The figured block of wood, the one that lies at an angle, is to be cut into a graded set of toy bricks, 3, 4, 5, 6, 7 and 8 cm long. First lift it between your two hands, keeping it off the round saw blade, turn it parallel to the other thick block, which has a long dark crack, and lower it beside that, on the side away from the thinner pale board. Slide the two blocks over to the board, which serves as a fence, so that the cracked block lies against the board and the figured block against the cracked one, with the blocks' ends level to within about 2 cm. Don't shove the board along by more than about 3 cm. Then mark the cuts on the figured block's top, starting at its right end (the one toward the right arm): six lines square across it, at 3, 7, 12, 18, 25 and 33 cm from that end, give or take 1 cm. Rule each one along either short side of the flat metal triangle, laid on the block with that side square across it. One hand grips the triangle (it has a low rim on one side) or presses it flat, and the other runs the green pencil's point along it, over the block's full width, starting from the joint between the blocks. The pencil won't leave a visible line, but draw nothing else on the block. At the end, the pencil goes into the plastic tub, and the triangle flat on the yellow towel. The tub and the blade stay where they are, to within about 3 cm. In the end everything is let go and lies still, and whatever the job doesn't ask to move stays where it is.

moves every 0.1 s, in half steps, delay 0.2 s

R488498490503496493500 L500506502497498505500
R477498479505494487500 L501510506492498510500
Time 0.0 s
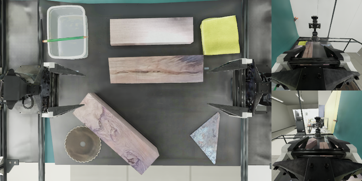C591 R549630254401490498498503600078 L468638252600504499499496400078

R451490454511486475500 L504520509482494522500
R431486429515478464500 L505524513476492530500
R417492412519474455500 L503530514471490535500
R414496406522472450500 L501534512468488540500
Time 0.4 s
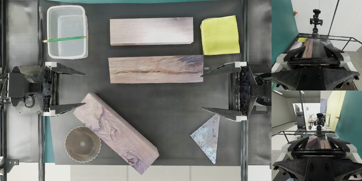C591 R544631250400502493493499600078 L468643253599514501502490401078

R419506401530474450500 L495534507466488540500
R422512398532476452500 L493536504468490540500
R430522399537478453500 L487538499468490540500
R437532399539480454500 L484540493466490540500
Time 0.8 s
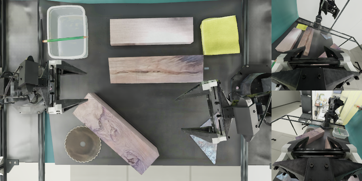C591 R529634234409536480475491596078 L467652254592538501513471405078

R447542399541482456500 L480542486464492539500
R455546399542484460500 L480542482464492539500
R465552399543488464500 L475542479463490537500
R472558404546490467500 L474544473463492537500
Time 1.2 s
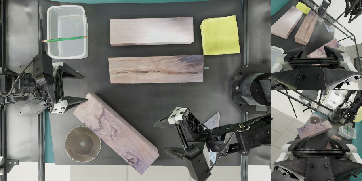C591 R518643217428567483459478588078 L463662253579561495528457414078

R483564405547492471500 L472544467461494537500
R490566410548494475500 L470542466459492538500
R503564411547496481500 L469538462459492536500
R510564414546496484500 L469538460461494535500
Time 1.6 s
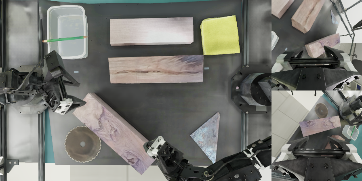C591 R513658200447585502446464577078 L456672247563576483544447427078

R516562423544498488500 L474538459464496531500
R517556431541500493500 L479542460469496527500
R508542453528500498500 L495540466479498517500
R498532474518500500500 L506538470488500511500
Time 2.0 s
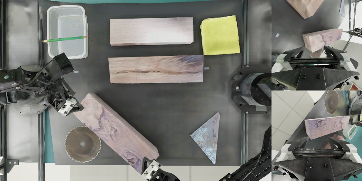C591 R515676186459587528439451562078 L451679240548581467557442442078

R485518499507502505500 L512536473495502505500
R474510514502504508500 L515536474
R475498516497502507500 L512526481
R479494517497502507500 L509518484
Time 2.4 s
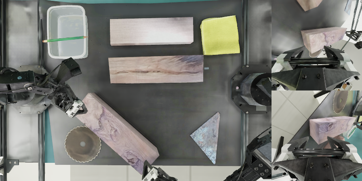C591 R515687181462584538436446555078 L452686236543582462563443447078

R487484513497502507500 L504510489
R493478508497502505500 L498506492
R497474503 L498500492
R495472503497502505500 L496500493
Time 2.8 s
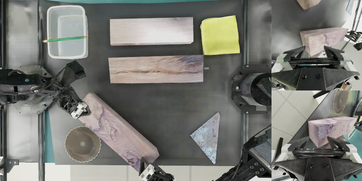C591 R513690183461584538437446555078 L454689234543582462563443448078

R495474505 L497500495
R495472505497502507500 L496500493
R495470503497500507500 L497500495
R495470505497502507500 L497500495
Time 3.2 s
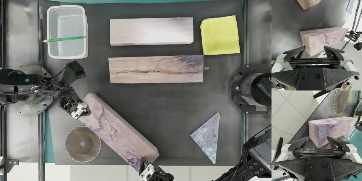C591 R513690183461584538437446555078 L454689234543582462563443447078

R495468503497502505500 L499500494
R495468503497502505500 L497500495
R495470503 L497500495
R492466502497500507500 L497500495
R494468501497500507500 L497498495
R489450505497500507500 L495500495
R482432512497502507500 L493500497
R476436520497502507500 L501496494500504498500
R467442528496506509500 L508492490499502496500
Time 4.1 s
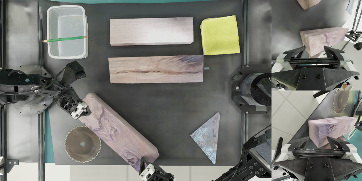C591 R513690183462584539436445555078 L454690234543582462563443447078

R462444541496508511500 L517484486499502494500
R456440549497508513500 L525476482496502493500
R447426565495512515500 L529464481495502489500
R431412587497518521500 L529460481495502485500
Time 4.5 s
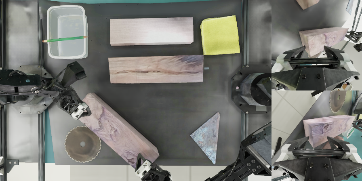C591 R510688187463583541438445556078 L455689234543581462562442447078

R417392615497524525500 L534450480496502480500
R401376645499530531500 L542436476493502477500
R410376647499526531500 L545436482493502479500
R419382651500524529500 L546434486493500479500
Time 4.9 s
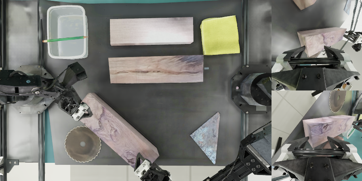C591 R509687187463584540438446556078 L456688233544581461562441448079

R429378659502522528500 L548432493493498479500
R436376666502522528500 L549432497494496481500
R443374668502520528500 L548430502494496481500
R446374670502518528500 L546430506492496483500
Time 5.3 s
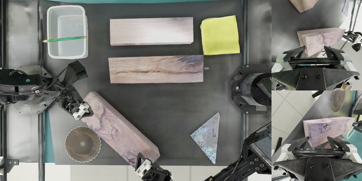C591 R511686188462584538437446556078 L458686234546580462561440448079

R449374669504516528500 L545430508492496483500
R453376666504514528500 L547428508494496483500
R458378661504512528500 L544430507494494483500
R457380659504510528500 L544430507494494483500
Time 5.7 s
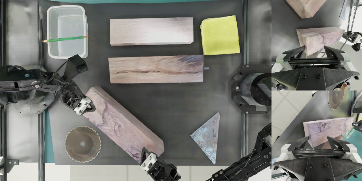C591 R515683195460584536435447555078 L460683239548580464562440450079

R460384654504508528500 L542432505492492483500
R462388650506506527500 L540430503492492483500
R463392646506504525500 L537432502494490483500
R465398639506502525500 L537432500494490483500
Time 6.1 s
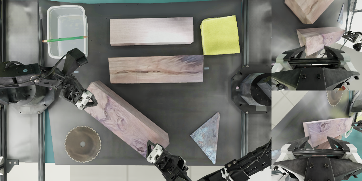C591 R519679202458584533433446551078 L462680244550580466565440453079

R468406632504498526500 L533432493496486480500
R467410626504494528500 L530432487493482479500
R467414618504490528500 L528432479494480475500
R465414610504488528500 L525434474494480475500
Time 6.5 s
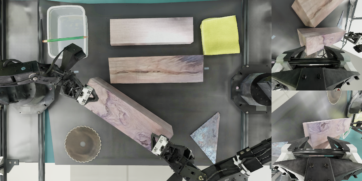C591 R522676210454584528429446545078 L463678247552581471570441460079

R463414611504486528500 L522440469493480477500
R461416611502486526500 L519442467493480477500
R461414609502486526500 L519442467492480475500
R460414607502486528500 L523438466492480473500
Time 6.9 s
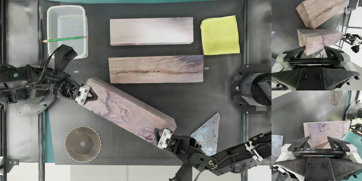C591 R525675215449584520423445534078 L462676247557579479574439471079

R459414603503486530500 L526438468492480473500
R459412599501486531500 L528436467492482473500
R456412596501486533500 L531436466494482473500
R455410592501486533500 L534436468493484471500
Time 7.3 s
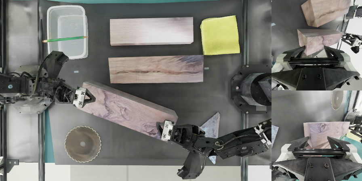C591 R527675221446584511419445522078 L460676245559579486578439483079

R454406586502486534500 L538434467493486471500
R452402580500486535500 L541432471493488471500
R451404574500488537500 L543436472493490471500
R448406569498488539500 L544440476494490473500
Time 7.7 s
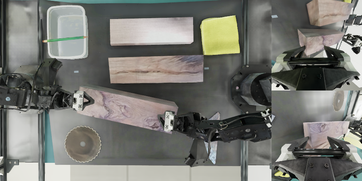C591 R528675229445584504417445510078 L459677242559580493580440495079

R446412561498490539500 L546448477494492475500
R446412551499492541500 L549454481496494474500
R445414537497494542500 L554458486496496474500
R446420524497494542500 L557464487498500474500
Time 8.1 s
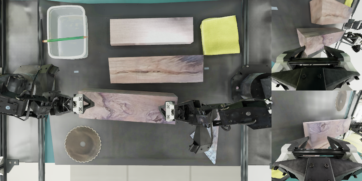C591 R529677237446584500416446502078 L459678239560580497580440504079

R446422514495496542500 L561466489498502472500
R444424506495498542500 L563466488498506472500
R443424500495498542500 L561462489500508471500
R442420497495496542500 L561456490500508471500
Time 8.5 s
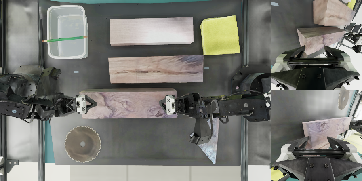C591 R530680241445584499416445500078 L459683238559581500580441508079

R455442500496498530500 L546470494502506479500
R467462501498498519500 L530488495502506489500
R482480502501498512500 L516502497503506495500
R500500500500500500500 L500500500500500500500
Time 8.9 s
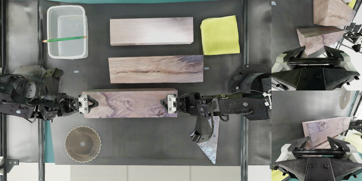C591 R531683241444583499417444501078 L460685239560580501580440508079

R500500500 L500500500500500500500
R498496500
R498494500
R498492498
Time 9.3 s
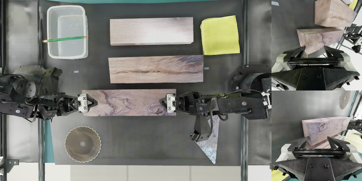C591 R530684242444583499417444500078 L460685239559581501580441510079

R498492500
R507486494498504502500 L492510502505508503500
R516478488496506501500 L486520501509514504500
R526472480489520496500 L490528502507510505500
R534468470482532492500 L497530503503506503500
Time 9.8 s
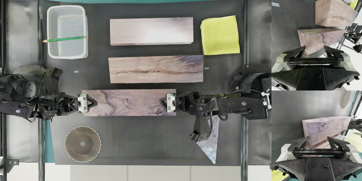C591 R531684242444583500417444502078 L459686239558581501581442507078

R528472467475546487460 L512514499502504500500
R515474466472556486460 L527498500501502496500
R507480468472564486460 L531490499
R504484464477566487460 L532484497498500492500
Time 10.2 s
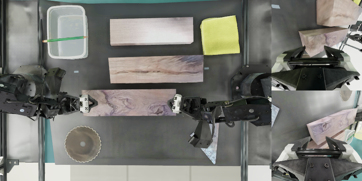C591 R537682238452588502416454529055 L459690239557582500582443503078

R506488464479568488468 L538478498498500492500
R500500500500500500486 L500500500500500500500
R500500500500500500500 L500500500
R499498504496510501500
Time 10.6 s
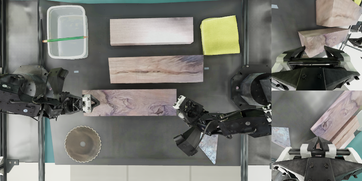C591 R539682233462592506430467564000 L460691239556583501583444503079

R502492498496512501500
R497486495
R495484495
R495486495
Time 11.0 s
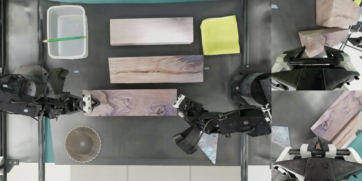C591 R539684235464593507432469566000 L460691239556583501583444504079

R494486493
R495486489497510503500 L506498499
R497486484496520501500 L510498500
R498482472492540500500 L514496499
R502482465489556498500 L520492500
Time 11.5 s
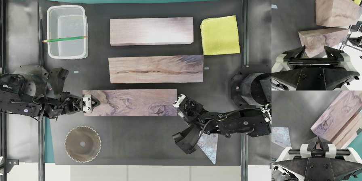C591 R540684234465593508435470569000 L460691239556583501583444503078

R503482460490568500500 L521492502
R503478456493572504500 L525490501
R503478458495574507500 L527488500
R503478458498574509500 L529486502499498494500
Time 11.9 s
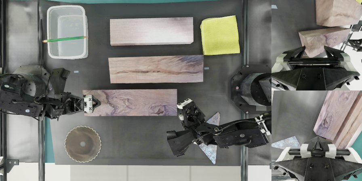C591 R541683229472595515466476591000 L461692239555584501584445502079

R503482460499572513500 L531486501499498494500
R500500500500500500500 L500500500500500500500
R500500500500500500500 L500500500
R499494504498510502500 L492500500
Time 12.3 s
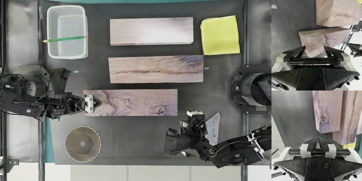C591 R543683223478594524507476597000 L461692239554584501584446503079

R500488500499512504500 L492500500
R497486495 L492502500
R495486495 L496502501
R495484495 L496502499
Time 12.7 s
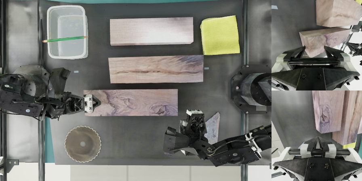C591 R544685224480595525509476597000 L461691240554584501584446503079

R495486495 L498502498
R498488492500510508500 L518496500
R500490490500522510500 L541490499
R507496486503542516500 L547488500
R509500484505558523500 L548486502
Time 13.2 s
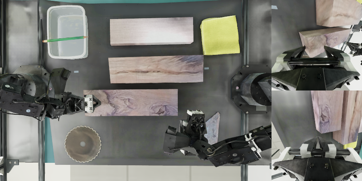C591 R544685223480594526514477596000 L461692239553585501585447502079

R512504481507568529500 L546484502498498492500
R500500500500500500500 L500500500500500500500
R500500500500500500500
R497496507499510504500 L504502499
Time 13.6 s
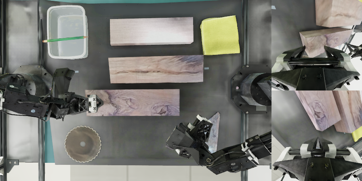C591 R547688221481592535546477586000 L462692240551586502586449502079

R500492502501512506500
R500490500
R498486500
R498486498
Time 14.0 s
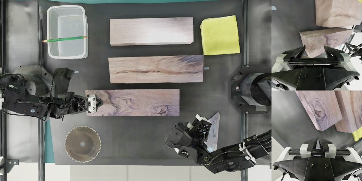C591 R547689221483592535548477584000 L462692240551586502586449502079

R498486498
R498486498
R496486499
R498486498 L513492501
R496486499 L522484499
R496486499 L529476502
R498486498 L533468503
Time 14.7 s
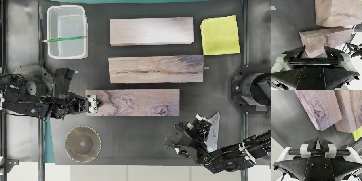C591 R547689221483592535548476584000 L463692239551586501586449501079

R498484498 L540460503497496495500
R496486499 L546456502498496490500
R498486498 L546462502498498490500
R495486497 L547466500498498490500
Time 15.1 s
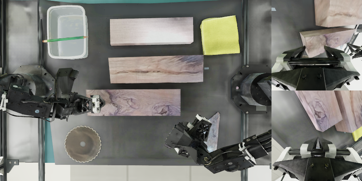C591 R547689221483592535548476584000 L464691240547588502588453501079

R498486498 L548468502497498488500
R496486499 L546472502498498490500
R496486499 L548472502497498488500
R496486499 L546474502498498490500
